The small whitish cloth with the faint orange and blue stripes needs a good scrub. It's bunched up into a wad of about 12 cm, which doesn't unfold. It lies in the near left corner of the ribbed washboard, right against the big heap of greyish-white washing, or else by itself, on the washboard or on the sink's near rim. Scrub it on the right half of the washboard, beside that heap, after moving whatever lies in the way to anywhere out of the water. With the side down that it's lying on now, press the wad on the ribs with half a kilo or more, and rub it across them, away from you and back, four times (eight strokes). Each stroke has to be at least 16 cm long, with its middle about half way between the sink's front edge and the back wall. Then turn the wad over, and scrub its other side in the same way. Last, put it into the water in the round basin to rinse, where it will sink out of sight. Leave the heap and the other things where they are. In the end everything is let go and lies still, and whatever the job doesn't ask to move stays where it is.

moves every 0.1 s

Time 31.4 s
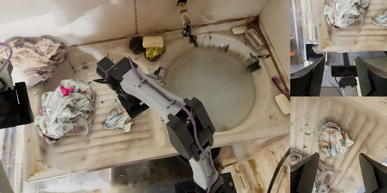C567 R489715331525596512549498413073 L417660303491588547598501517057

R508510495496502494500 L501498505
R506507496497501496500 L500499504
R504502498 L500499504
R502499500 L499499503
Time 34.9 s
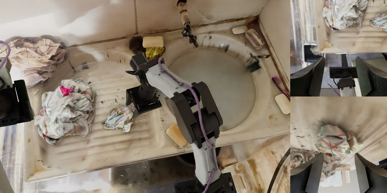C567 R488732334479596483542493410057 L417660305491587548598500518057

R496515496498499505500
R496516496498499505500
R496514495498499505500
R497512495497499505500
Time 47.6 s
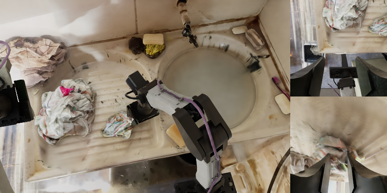C567 R487738327480598500546509412028 L417660305491587548598500518057

R514521517502502490490
R513524526503502490490
R513526535504502490490
R512528545505502491490
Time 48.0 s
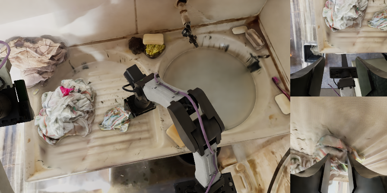C567 R484740335479598501545511412028 L417660305491587548598500518057

R517526532504502490490
R518527532504501489490
R517528535504501489490
R515530545504501489490
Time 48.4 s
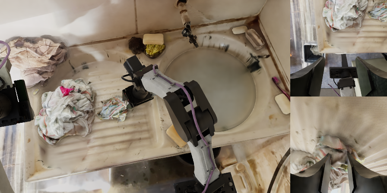C567 R481741346476597505545515412028 L417660305491587548598500518057

R519529532503502489490
R520530530502501488490
R519531530502501488490
R516534541502501489490
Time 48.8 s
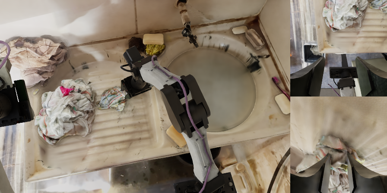C567 R479743358475596508545519413028 L417660305491587548598500518057

R520533530502502488490
R520534528501502488490
R520536528500501487490
R517538538500501488490
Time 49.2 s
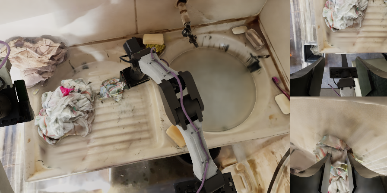C567 R477744369473596511544522413028 L417660305491587548598500518057

R520537527500502488490
R500500500500500500490
R500500500500500500490
R502500497
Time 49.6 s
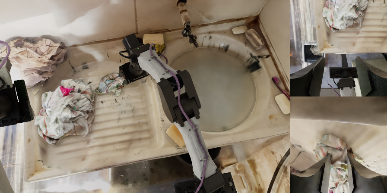C567 R476744373473595513544524414028 L417660305491587548598500518057

R502499498
R502499498
R502498498
R505503494498504495490
R509508490496508491490
R514512488494511486490
R519516485493514482490
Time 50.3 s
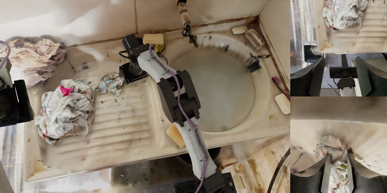C567 R477744373476596513540522411028 L417660305491587548598500518057

R523520482492515478490
R525524480490515476490
R527521466489509480490
R529518452489504483490
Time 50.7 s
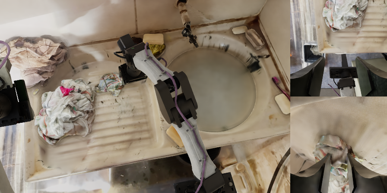C567 R477744372484598512531517406028 L417660305491587548598500518057

R530516444489500486490
R532512435489496486490
R531513431489494487490
R530513433489493488490
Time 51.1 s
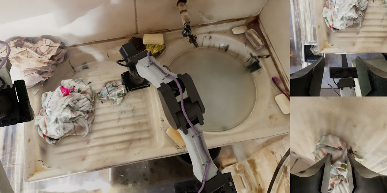C567 R481742361485598510531514406028 L417660305491587548598500518057

R529511432489492489490
R529511430489491490490
R528511431489491490490
R528509429490490490490
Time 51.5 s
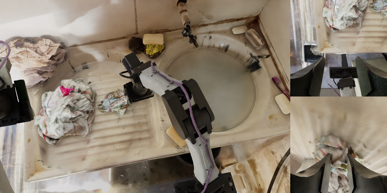C567 R483741348484598508534513407028 L417660305491587548598500518057

R528509429490490491490
R528508432490490491490
R529507431490490491490
R529507430490490491490
